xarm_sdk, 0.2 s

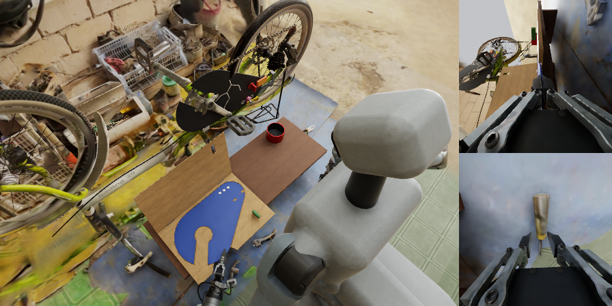R 158 -383 20, -10 26 -96, -93 -38 0, 33. L 248 214 150, 57 -82 0, -1 0 -100, 3. Camera -18 423 1436, 41 -36 -84, -67 -74 0
right.set_servo_cartesian([158.1, -383.1, 20.1, -179.7, 15.9, -67.7])
right.set_gripper_position(278)
left.set_servo_cartesian([248.3, 214.1, 149.7, -90.2, -0.3, -144.9])
left.set_gripper_position(26)

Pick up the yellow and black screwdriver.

right.set_servo_cartesian([161.3, -391.6, 19.0, -180.2, 23.7, -68.3])
right.set_gripper_position(249)
left.set_servo_cartesian([248.0, 213.9, 149.7, -90.2, -0.4, -145.0])
left.set_gripper_position(0)
